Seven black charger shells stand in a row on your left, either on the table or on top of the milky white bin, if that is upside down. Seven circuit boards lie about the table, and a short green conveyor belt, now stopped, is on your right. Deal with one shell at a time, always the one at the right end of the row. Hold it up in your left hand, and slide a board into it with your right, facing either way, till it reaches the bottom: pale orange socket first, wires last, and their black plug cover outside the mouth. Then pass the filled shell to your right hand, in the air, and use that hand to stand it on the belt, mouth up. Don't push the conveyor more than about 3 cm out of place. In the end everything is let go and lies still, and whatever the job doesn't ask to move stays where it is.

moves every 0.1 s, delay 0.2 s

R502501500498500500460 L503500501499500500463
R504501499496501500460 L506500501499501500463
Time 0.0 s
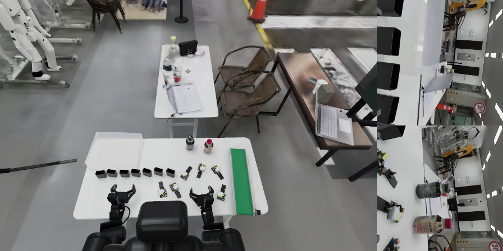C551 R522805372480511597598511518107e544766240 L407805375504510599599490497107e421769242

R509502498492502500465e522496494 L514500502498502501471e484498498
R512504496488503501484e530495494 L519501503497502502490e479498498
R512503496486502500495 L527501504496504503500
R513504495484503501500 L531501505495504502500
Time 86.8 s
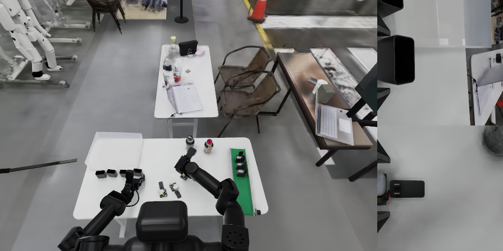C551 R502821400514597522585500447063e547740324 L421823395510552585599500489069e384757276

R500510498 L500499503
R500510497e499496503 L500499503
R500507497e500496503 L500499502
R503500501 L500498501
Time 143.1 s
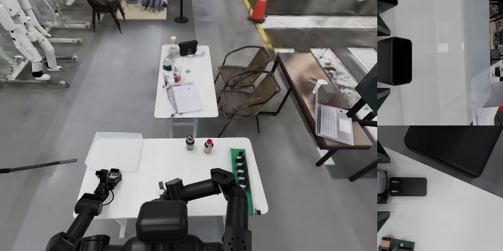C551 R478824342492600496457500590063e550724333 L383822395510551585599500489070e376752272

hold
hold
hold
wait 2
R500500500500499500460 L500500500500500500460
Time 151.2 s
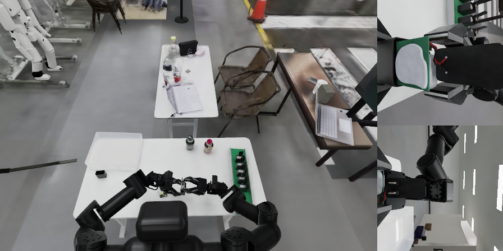C551 R496776359401491508508499600047e589739299 L496798360585552491489500401056e395753299

R501508500
R501509500
R501509500
R500509500
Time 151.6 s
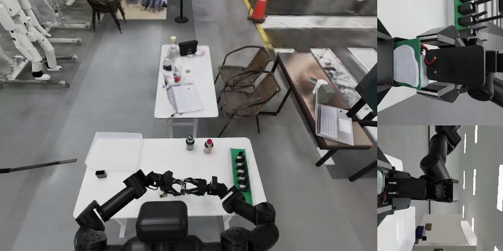C551 R496779359401491508508499600047e588741299 L496798360585552491489500401056e395753299

R501508501
R501508501
R501506501
R500504500
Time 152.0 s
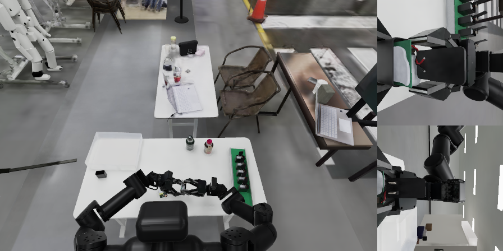C551 R496783359401491508508499600047e586743299 L496798360585552491489500401056e395753299

hold
hold
hold
R501500500500500500530
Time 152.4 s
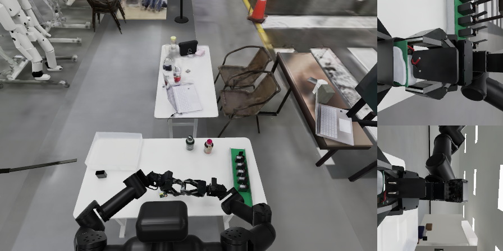C551 R496783359401491508508499600047e585744299 L496798360585552491489500401056e395753299

R501500500500500500530
R501500500500500500526
R501501500500500500509
hold
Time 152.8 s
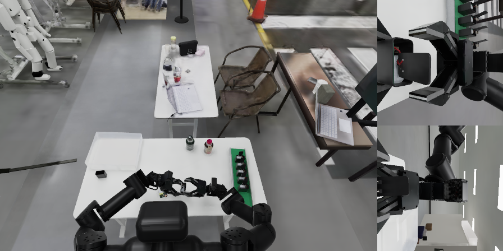C551 R496783359401491508508499600074e585744299 L496799360585552491489500401056e395753299

hold
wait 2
R499500500500500496500
R499500501499500492500
R501498502499500487500
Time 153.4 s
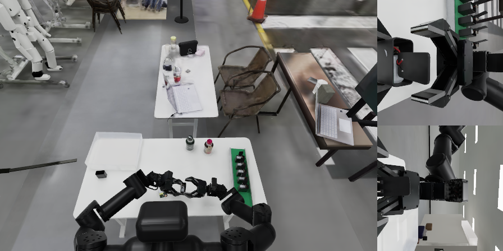C551 R495784359401493508508500600075e587742299 L496799360585552491489500401056e395753299

R500498503499500483500
R500498503498500482500
R500499503498500482500
R500500502499500482500
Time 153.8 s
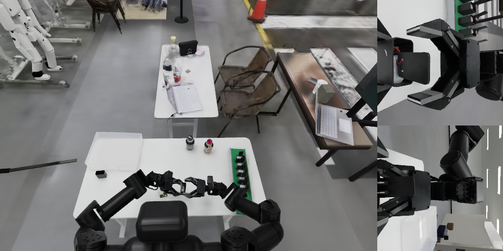C551 R495786359402516509509501600075e593733300 L496799360585552491489500401056e395753299

R500500502499500482500
R499499502499500482500
R499499502499500482500
R499499502499500483500
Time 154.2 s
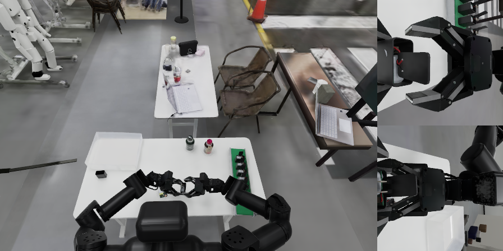C551 R495788359410542508510501600075e598724301 L496799360585552491489500401056e395753299

R499500503499500483500
R499501503499500482500
R497499502499499482500
R497499502499499484500e490496517
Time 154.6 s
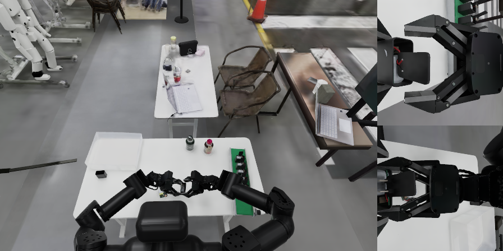C551 R495791360424565508511501599075e598719305 L496798360585552491489500401056e395753299

R497499503499499485500e488498518
R497498503500500492500
R496495503
R501498502
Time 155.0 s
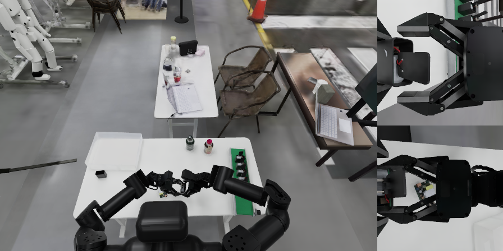C551 R494792359438578506510501599075e595717310 L496798360585552491489500401056e395753299

R500498502
R500498502
R501498502
R501498501
R501499501
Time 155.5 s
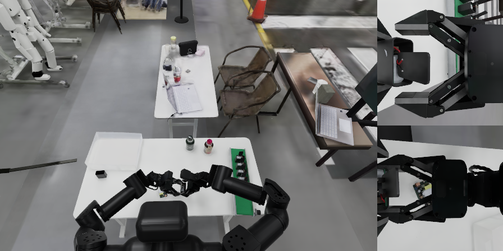C551 R494791360438578506510501599075e594717311 L496798360585552491489500401056e395753299

hold
hold
hold
R500500500500500500460
R500500500500500500460
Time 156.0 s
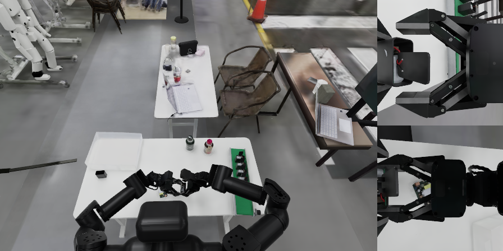C551 R495791360438578506510500599075e594717311 L496798360585552491489500401056e395753299

R500500500500500500460
R500500500500500500460
R500500500500500500460
R500500500500500500460
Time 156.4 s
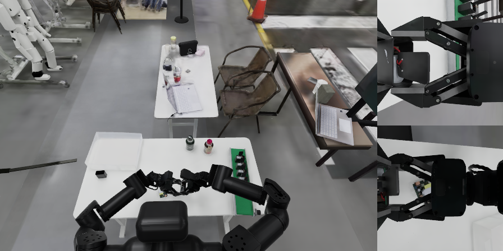C551 R495791360438578506511500599056e594717311 L496799359585552491489500401056e395753299

hold
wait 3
L499499500500500500516
L498499500500500500516
R504500499 L492495501500500500513
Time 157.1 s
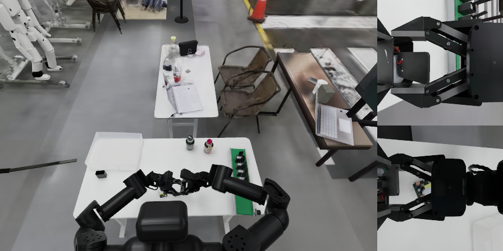C551 R495791360438578506511500599056e594717311 L496798359585552491489500401056e395753299

R508499498 L485494502
R516499498500502500490 L476492504500498500500
R522499497500505500490 L471492505500497500500
R530501496500510500490 L467497506500493501500
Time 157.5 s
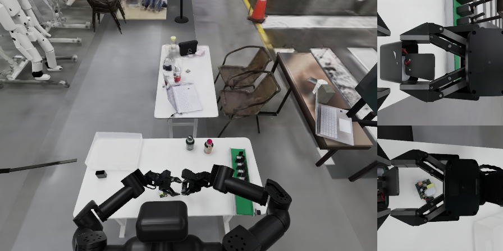C551 R498791360438579507512500599056e597715308 L492795360586551492490500400069e391751298

R533502495500512500490 L466500506500491501500
R535503494500514500490 L464504505499489501500
R534503494500516500490 L464507506499487501500
R535504493500517500490 L464508506499486501500
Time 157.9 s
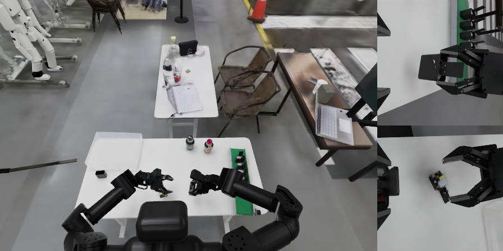C551 R511791360441579518528499596056e604712299 L479793363586551503503501400069e383749292

R535504494500517501490 L463509505499486501500
R536504494499517501490 L463508505499486501500
R536504494499516500490 L464508505498487501500
R535504494500516500490 L464508505499487501500
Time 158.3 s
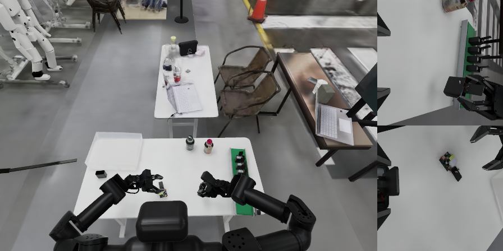C551 R526791359447578533552500586056e610708288 L465795367584551520523501403069e375747283

R535504494500517500490 L464509505499486501500e488497477
R536505492499517500490 L464509504499487500500e490497478
R536505492499516500490 L464508504499487500500
R536505493499516500490 L464508505499486501500
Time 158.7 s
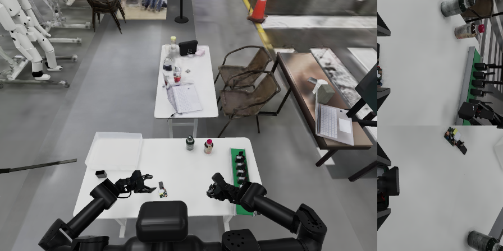C551 R541792359456578545571499570056e613703278 L451797369578550536542500409069e370744276

R536505493500517500490 L465508505499487501500
R536505493500517500490 L465508504499487501500
R535506492499517500490 L464508505499486501500
R536506493499517500490 L464508504499487501500
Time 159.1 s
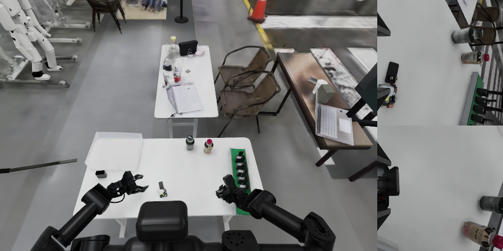C551 R556793358468577555586499551056e614698271 L436799372569551551559500419069e366742269

R537506493499517500490 L465507504499487500500
R538505493499517500490 L464508505499487500500
R537505493500516500490 L463509505499487501500
R537507495500517500490e500491498 L463509505499486501500
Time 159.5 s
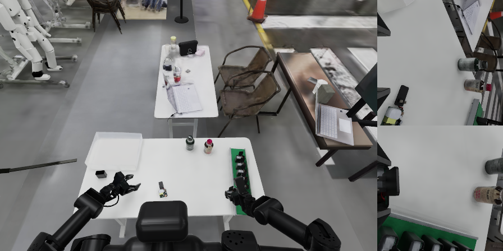C551 R571794357482577561596500528056e615695266 L422800375558550564574500433069e364740264

R536510495499517500490e500494501 L464508505499486501500e501502488
R521508495499509499490 L478506502499493501500e502503492
R518508497499508499490 L481506501499494500500
R520509500500510500490 L478506503499492500500
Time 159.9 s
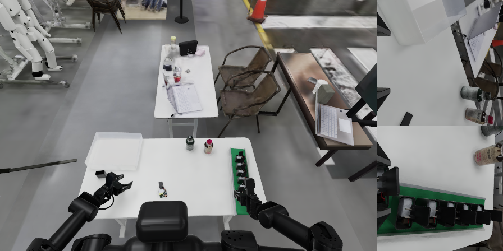C551 R583796356495577564600500508056e615693265 L410802377547551572584500446069e364739260

R520510500500510500490 L478506503499491500500
R510508498499506500490 L488505501499495500500
R503509498 L490505500499496500500
R501511499 L488504500499496500500
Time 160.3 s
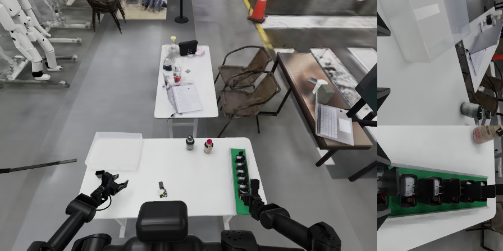C551 R591798357503577564600499495056e615694266 L403803379539551577589500455069e364740259

R501511498 L488504500499496501500
R500509498 L490504500499497501500
R499508498 L492504500499497500500
R499508499 L492505500499497500500
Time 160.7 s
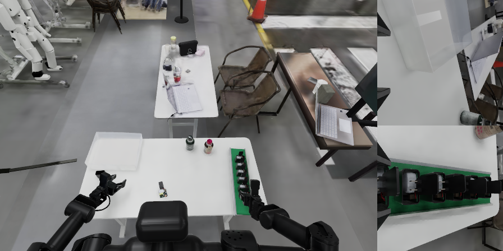C551 R591801357504577564600499495056e615695267 L399803379535551579591500459069e364740258

R499509499 L492505499499497500500
R500508498 L492504499
R499506498 L495503499
R499504498 L498503499
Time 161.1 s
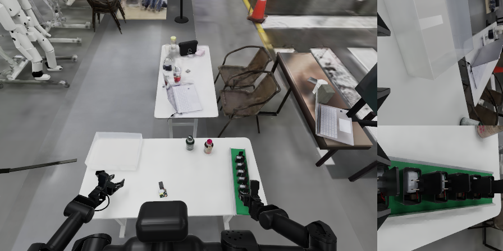C551 R591803357504577564600499495056e615697268 L396804380532551580593500463069e364740258

R499502498 L499502499
R499502498 L499502499
R499502498 L500502499
R499502498 L500502499
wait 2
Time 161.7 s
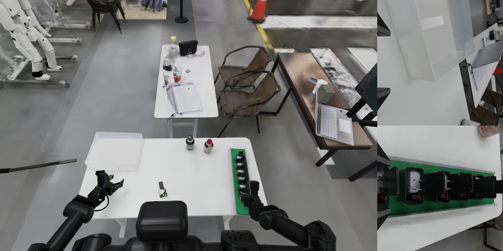C551 R591804357504577564600499495056e615697268 L395804380532552580593500463069e364740258

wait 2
R500500500500500500518 L499500500500499500500
R500500500500500500518
R499495497500500500515 L499500500
R499490494500500500505 L499500500
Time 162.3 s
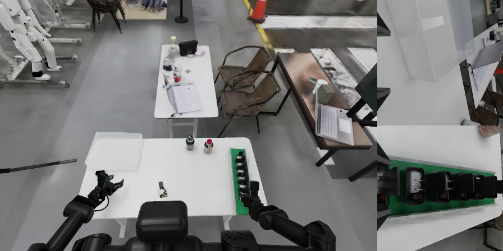C551 R591804357504577564600499495068e615696267 L395805380531552580593500464069e364740258

R501484488 L498500500500499500500
R500480484 L497500500
R495483483 L496501501500498500500
R490488483499499500500 L496501501
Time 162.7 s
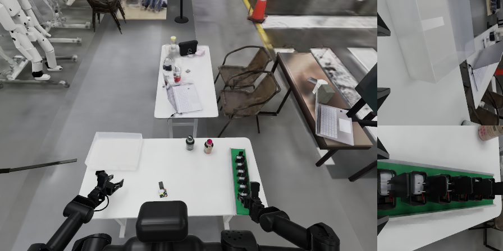C551 R590799353503577564600500495072e615693264 L395805380531552580593500464069e364740258

R481496485 L496501501500498500500
R476500489498498500500 L495500501
R469505492497497500500 L495500501500497500500
R467506496497497500500 L494501501500497500500
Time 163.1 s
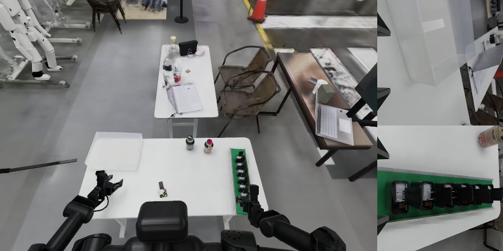C551 R584796347503578562600499497072e614690262 L393805380529552580594500466069e365741257

R464505499498497501500 L495501501500498500500
R465505499498498501500 L494500501500497500500
R465505501497497500500 L493500501500497499500
R465505503497497500500 L494501501500497499500
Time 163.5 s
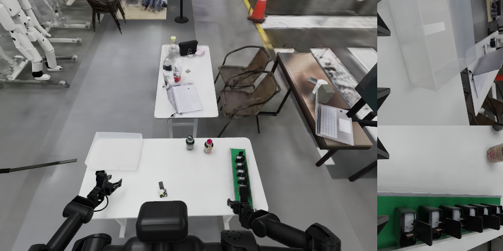C551 R571798345501580560600499500072e614695266 L391805380526552582595500469069e365741257

R465503508498497501500 L493501501500497500500
R466503511499497501500 L492501502500497500500
R466503513499497500500 L491501502500497500500
R467503513498497500500 L491501502500496500500
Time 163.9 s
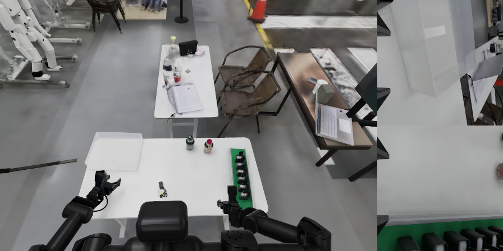C551 R555802345499583555600498504072e613704274 L388806381523552582596500473069e365741257

R467502514 L491500502500496500500
R468502515499498500500 L491501501500496500500
R467504513498497500500 L491502501500496500500
R468502515499497500500 L491502502500497500500
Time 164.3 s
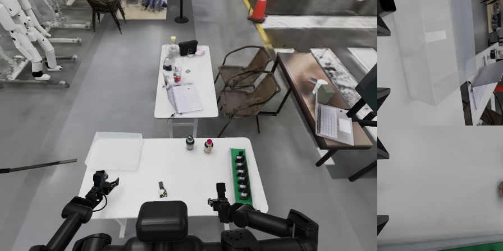C551 R543804348498585552600498507072e610713282 L385806381519552583597500477069e365742257

R468503514499497500500e485527519 L491501502500497500500
R467503514499498500500e483527519 L491500503500496500500
R467506511498498501500 L491500502500496500500
R467506511497497500500 L491500502500496500500
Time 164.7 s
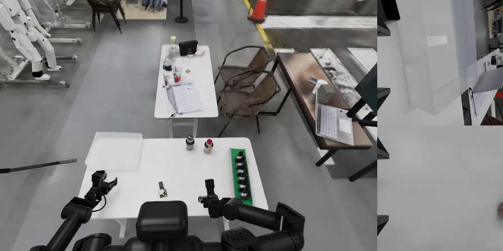C551 R530805352496586550599498511072e604722291 L382806382516552584598500481069e366742257

R469503514 L491500502500496500500
R467502515499498500500 L491501502500496499500
R467503513498497500500 L491501502500496499500
R468502514498497500500 L491501502500497500500
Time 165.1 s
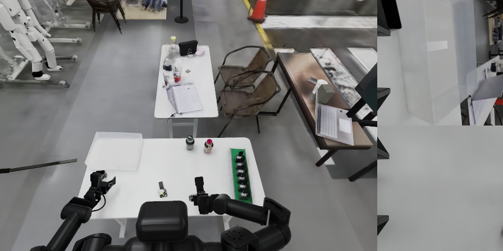C551 R516809355495589546599498514072e595731299 L379807382512552585599500486069e366743257

R469503513 L491500502500497500500
R469504513499498500500e473516517 L490500503500496500500
R468504512498497500500 L491500503500496500500
R468504512498498500500 L491500502500496500500
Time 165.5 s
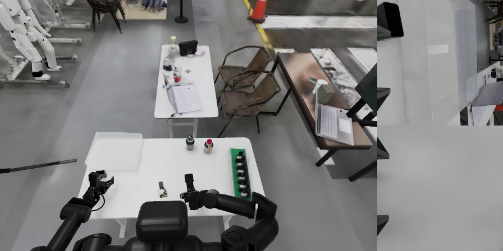C551 R503810359493590544598498518072e585737307 L376807383508552585600500491069e367743257

R468504512498498500500 L491501502500496500500
R468504513498498500500 L491501502500496500500
R469504513498498499500 L491501502500497500500
R469503513498497499500 L491500503500497500500
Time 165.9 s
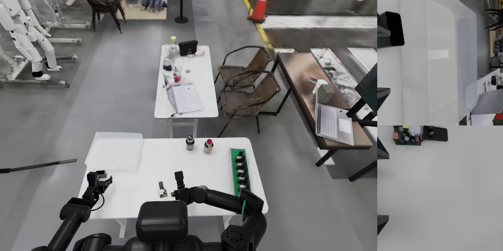C551 R489813362492591540598500521072e573741313 L372808383504552585600500496069e367744257

R468503513498497500500 L491500503500496500500
R469503514498498500500 L491500502500496500500
R482501509 L494500501
R484500509 L495500501500498500500
